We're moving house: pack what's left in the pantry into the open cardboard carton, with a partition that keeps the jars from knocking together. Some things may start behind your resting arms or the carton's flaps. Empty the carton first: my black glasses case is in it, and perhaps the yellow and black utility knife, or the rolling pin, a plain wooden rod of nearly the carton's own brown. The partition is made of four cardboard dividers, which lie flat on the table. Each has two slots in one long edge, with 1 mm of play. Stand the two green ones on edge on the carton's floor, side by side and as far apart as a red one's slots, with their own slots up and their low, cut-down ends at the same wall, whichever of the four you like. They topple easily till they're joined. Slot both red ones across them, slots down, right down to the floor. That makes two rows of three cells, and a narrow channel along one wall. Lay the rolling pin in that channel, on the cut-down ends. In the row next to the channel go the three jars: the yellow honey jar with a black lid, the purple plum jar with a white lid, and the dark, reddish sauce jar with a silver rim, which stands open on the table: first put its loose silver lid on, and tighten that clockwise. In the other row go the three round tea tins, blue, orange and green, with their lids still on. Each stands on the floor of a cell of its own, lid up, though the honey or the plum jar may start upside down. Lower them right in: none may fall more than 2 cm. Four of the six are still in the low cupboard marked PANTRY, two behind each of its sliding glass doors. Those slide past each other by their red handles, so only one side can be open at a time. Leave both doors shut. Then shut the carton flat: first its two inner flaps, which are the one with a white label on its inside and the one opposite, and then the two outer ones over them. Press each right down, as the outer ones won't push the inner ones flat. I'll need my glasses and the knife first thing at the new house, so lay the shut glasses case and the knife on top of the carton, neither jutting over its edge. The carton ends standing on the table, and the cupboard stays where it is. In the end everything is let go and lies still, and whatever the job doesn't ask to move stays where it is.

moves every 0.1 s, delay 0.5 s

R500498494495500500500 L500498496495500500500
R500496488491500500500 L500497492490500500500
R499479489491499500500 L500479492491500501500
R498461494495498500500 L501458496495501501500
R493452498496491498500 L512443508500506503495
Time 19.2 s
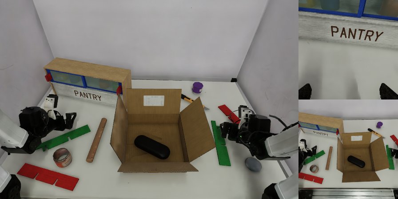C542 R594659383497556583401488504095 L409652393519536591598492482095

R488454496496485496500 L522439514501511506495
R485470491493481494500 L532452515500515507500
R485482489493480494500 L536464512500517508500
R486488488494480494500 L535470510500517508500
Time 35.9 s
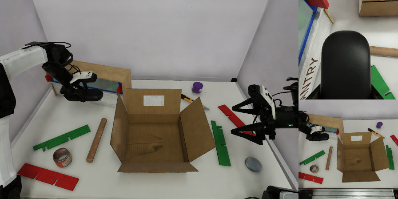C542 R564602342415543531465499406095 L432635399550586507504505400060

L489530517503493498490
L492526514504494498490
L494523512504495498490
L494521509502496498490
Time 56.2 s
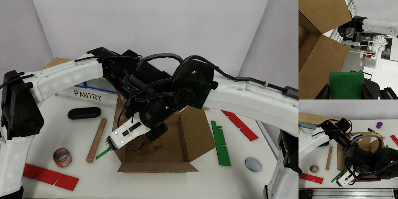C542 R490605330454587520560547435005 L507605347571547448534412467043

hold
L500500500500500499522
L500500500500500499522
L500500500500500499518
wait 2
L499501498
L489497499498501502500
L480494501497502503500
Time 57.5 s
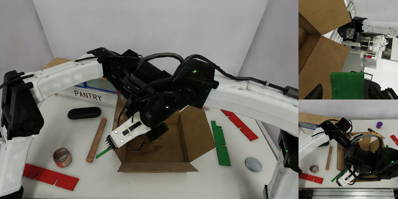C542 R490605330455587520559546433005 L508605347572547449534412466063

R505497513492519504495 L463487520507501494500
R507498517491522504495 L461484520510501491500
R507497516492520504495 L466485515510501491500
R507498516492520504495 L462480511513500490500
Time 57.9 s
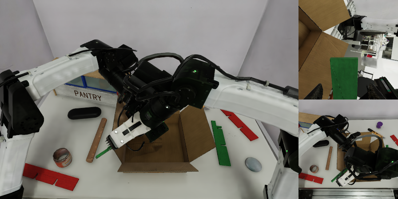C542 R490605330454587520559546433005 L501600350572548449533413465063

R507500515492521503495 L459475506516500488500
R507500514493519503495 L461474502515500489500
R508501516493521503495 L458473502518499488500
R509503518492522503495 L458477502519499488500
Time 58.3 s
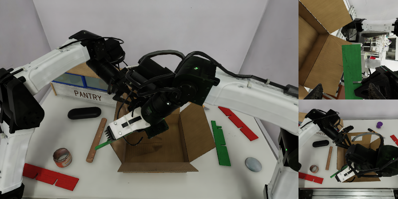C542 R491603334454586522545543422005 L491598359575548455530414458063

R509503517493520502495 L465485500515499491500
R510504518493521502495 L463485500518499490500
R510504518493523502495 L462485499521499490500
R508505515494519502495 L469489498517499492500
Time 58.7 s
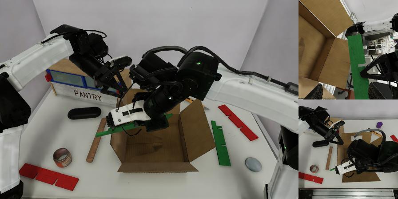C542 R492603337455586523530539413005 L480592362580548464524419446063

R509506518493521502495 L466488496520498492500
R511507520493524502495 L465489494522499492500
R513509522492527502495 L460495490524498493500
R514509523491529502495 L457495490527497493500
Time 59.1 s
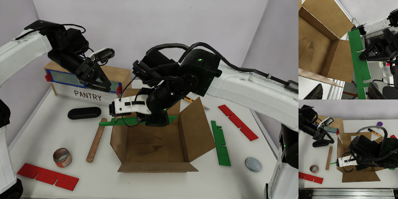C542 R494603341456587525513533406005 L468590362584547473521426436063

R515510523491529502495 L460498486528497494500
R515511523491530502495 L463501485529498495500
R516512522491530502495 L466505484529498497500
R516513521491530502495 L468508484529498498500
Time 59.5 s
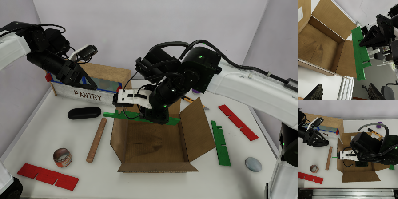C542 R497603345459587527493526404005 L456588360587547485521438424063

R517516520490530501495 L470512483528498499500
R517519520490530500495 L472514483528498500500
R518523518489529499495 L476517483526498501500
R518526517489529498495 L479518484524498502500
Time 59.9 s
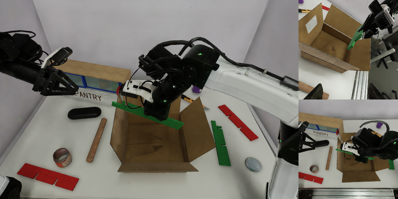C542 R500605351463588529468517407005 L444589355589546502524458412063

R519527515489529498495 L483518485519498502500
R519530513489529497495 L486518486515497502500
R520534511488529496495 L491512492510498500500
R521539509487528494495 L496506496506500499500
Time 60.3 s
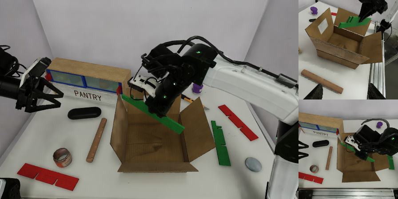C542 R504609356469591528445507417005 L434595349587545519529482406063

R523543508487528493495 L499500501503501498500
R523543507487527493495 L500500502
R522542505488525493495
R520540504490523494495
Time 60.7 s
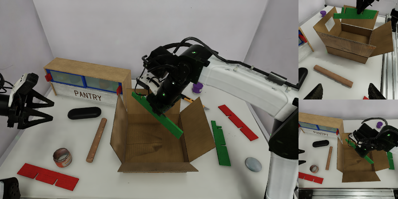C542 R507613360473592527428500431005 L429600344585544529533498406063

R517540503491520494495
R515539502493517495495
R510531503495512497495
R507528503497508497495
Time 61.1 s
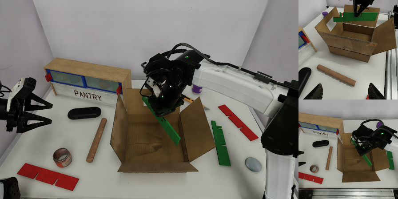C542 R511621363482596522413495450005 L429601343584544531533503406063

R505525504498505498495
R504525503499504498495
R505525502499503497495
R506523501499503497495
